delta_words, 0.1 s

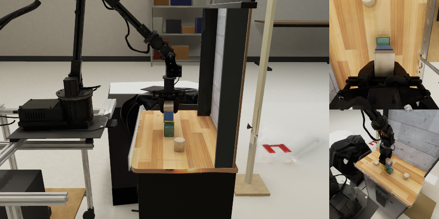R 14 286 786, 0 100 -1, -100 0 3, 29. Camera 359, 0 35 94, 100 0 0

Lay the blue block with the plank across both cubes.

R right 1 down 10 near 8 tipleft 1 close 10
